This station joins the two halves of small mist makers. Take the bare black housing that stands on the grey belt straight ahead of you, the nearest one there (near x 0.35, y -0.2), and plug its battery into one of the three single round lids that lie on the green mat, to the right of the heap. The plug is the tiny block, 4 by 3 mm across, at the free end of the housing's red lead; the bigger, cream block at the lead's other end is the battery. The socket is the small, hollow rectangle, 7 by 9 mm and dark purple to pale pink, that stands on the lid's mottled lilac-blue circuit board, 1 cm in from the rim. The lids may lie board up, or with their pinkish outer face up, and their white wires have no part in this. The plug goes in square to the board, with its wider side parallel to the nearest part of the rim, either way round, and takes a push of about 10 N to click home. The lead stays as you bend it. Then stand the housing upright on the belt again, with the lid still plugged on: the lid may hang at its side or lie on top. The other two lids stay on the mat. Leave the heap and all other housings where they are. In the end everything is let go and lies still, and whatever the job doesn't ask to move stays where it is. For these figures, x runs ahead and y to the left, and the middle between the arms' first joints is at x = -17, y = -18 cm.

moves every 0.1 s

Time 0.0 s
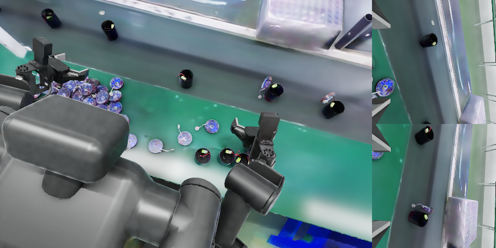C573 R563687316508557581600500491107e520679207 L406688374544558568583503444106e365677262

R496503501498493497471 L509501499499501500474
R492506501496486493471 L519502498497503499474
R491509500495483491479 L525502499497504499480
R490509500494483492495 L524501500498503499495
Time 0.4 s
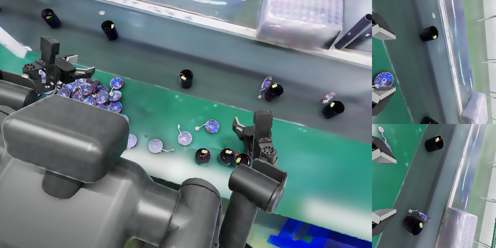C573 R560689317498561579599490511078e527674203 L412689373546561564581500441081e366679266

R490509500494483492500 L525501498497504499500
R490508501495483492500 L525501498497504498500
R491510500495484492500 L524501499498504498500
R491510500495484491500 L524502499497503499500e502502516
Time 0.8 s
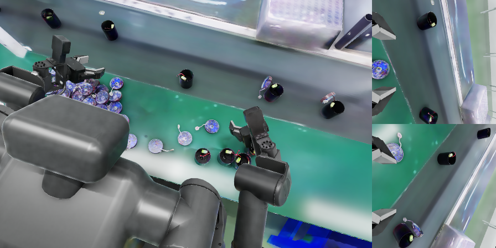C573 R557691317488566574593481532078e537668199 L421690372550562560578497438081e368680271

R490509500494483492500 L524503498497503499500e502502518
R490509500494483492500 L522501499497504499500
R491508500495483491500 L523503498496504499500
R490509500495483492500 L524502500497503499500
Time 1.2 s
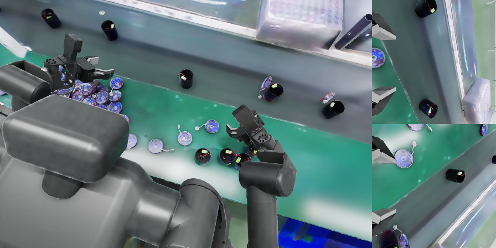C573 R552695318479574564577472558078e549660200 L431692372554565554575492435081e371682279

R491509500495483492500 L524502499497503499500
R491508501495483492500 L525502498497504499500
R491508501495483492500 L524502498497504498500
R492507501495483492500 L524502498497503498500
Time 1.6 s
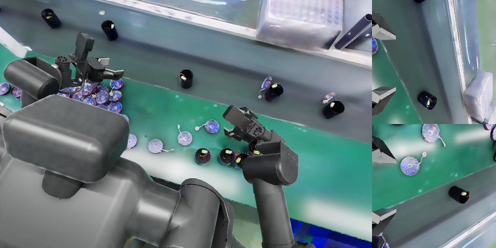C573 R549698318473581552557469576078e559652204 L440693371557566549572488432081e376683285

R492507501495483491500 L524503498497503499500
R492507501495484491500 L525502498497504499500e505499517
R491507501495483492500 L524502498497504499500
R491507501495483492500 L520502501497503499500
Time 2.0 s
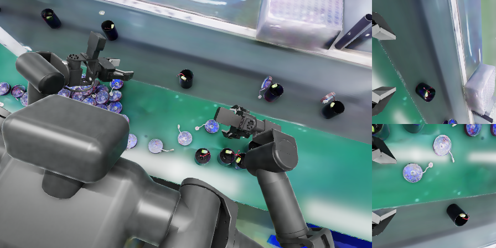C573 R545701318472587541535469588078e567646210 L449694370560567544569484429081e378683290

R492507502495483491500 L522503499497503499500
R492506502496483491500 L521503499497503500500
R492506502496483492500 L523503498496504499500
R492506502495484492500 L522503499497503499500
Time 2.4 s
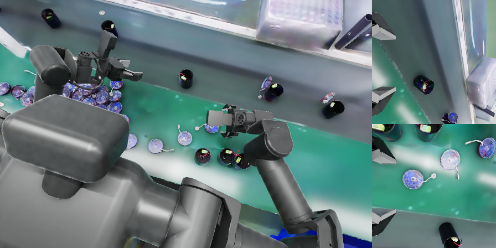C573 R542704318476593527505474596078e572643219 L459695370563568537565480427081e381682297

R492506503496484492500 L522505499497504500500
R490505504496483492500 L524506497497505499500e503495517
R491506503496483492500 L522507499497505500500
R491506504496484493500 L520509499497505501500
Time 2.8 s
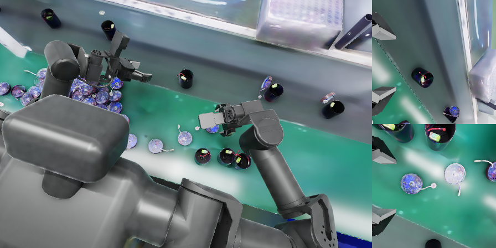C573 R539707318483597515478481596078e572647227 L468698369566569530560476424081e383681303

R492508503495484492500 L521509499497506500500
R492510504496483492500 L521510499497506500500e493489522
R495506503498490496500 L511507501499504501500e488489518
R497507502498492497500 L508507501499503501500
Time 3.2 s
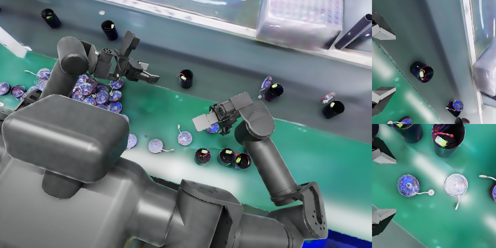C573 R536710319490599507459489591078e570651234 L475701368568570523555473421081e382678309

R498509501497490495500 L512507500498504500500
R496510501497490495500 L512507500498504501500e497491515
R497505502499494498500 L506503501e493491513
R498504501499495498500e503495508 L504503501500502501500
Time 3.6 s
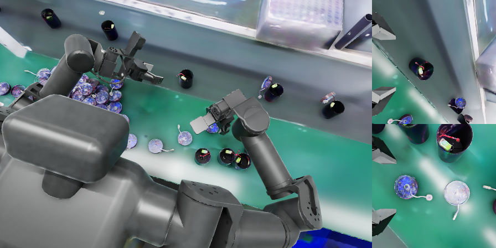C573 R535713319494600503449494586078e569653238 L479703368568571519552472419081e381675314

R499505501499495497500e503495509 L506504500
R499505501498495497500 L506504500500502500500
R499504501498496498500 L506503500e496493510
R498504501499496498500 L504503501499502501500e495491511
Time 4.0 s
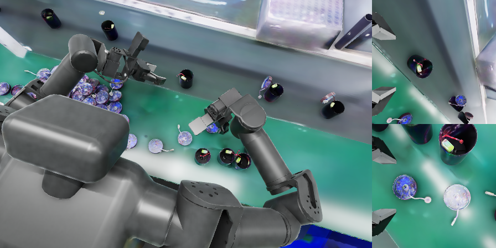C573 R535715319498600501443498582078e570652241 L481704368569571517549471418081e381674316

R499504500499495498500 L503504500
R498504500499495498500e502496507 L505503500
R499503501e503494506 L504502499499501500500
Le497495505
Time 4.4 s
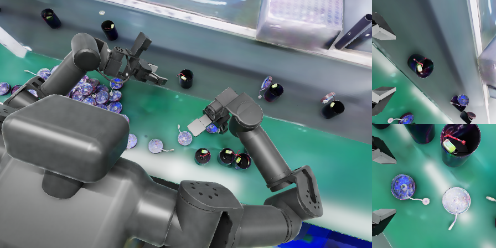C573 R534717319500600500439500579078e570651243 L483705368569571515548470418081e381672318

Le496496504
L499501501
hold
hold
R500509500500498500500
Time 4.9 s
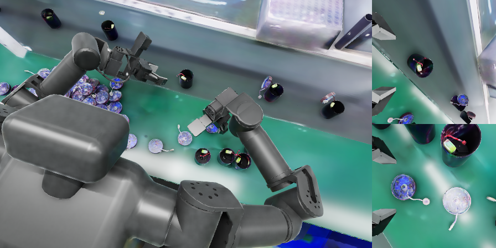C573 R535717320500600500439500579078e570651243 L483705368569571515548470418081e381672319

R499518501500496500500
R498513500
R498512500
R498514501500498500500
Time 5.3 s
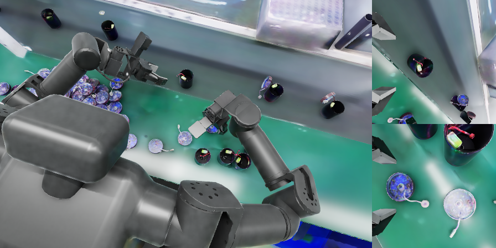C573 R535722320501600500437500577078e569652244 L483705368569571515548470418081e381672319

R497514499
R498508500
R498507500
R498508500
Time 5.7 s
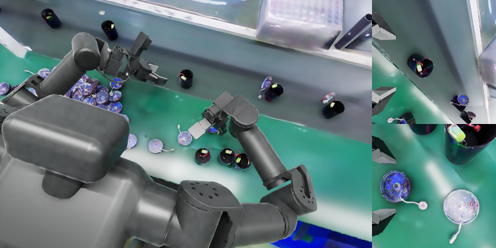C573 R535727320501600500436501576078e568654245 L483705368569571515548470418081e381671319

R498508499
R498507499
R498506499
R498506499
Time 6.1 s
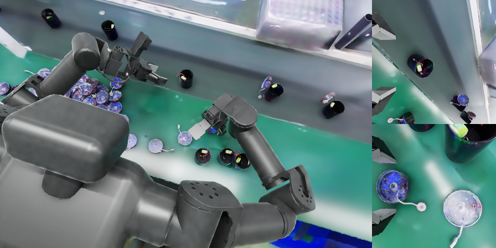C573 R535729320501600500436501576078e568654245 L483705368569571515548470418081e381671319

R498507499
R497505499
R497502499
R498501500
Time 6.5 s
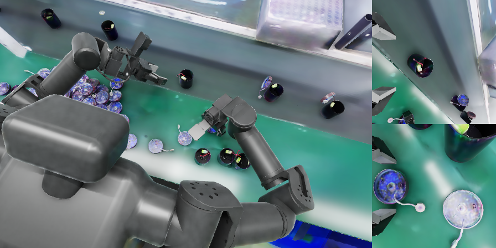C573 R535730320501600500435501576078e567655245 L483705368569571515548470418081e381671319

R498501499
R498501499
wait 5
R500500500500499500460
R500500500500499500460
R501499501500500500460
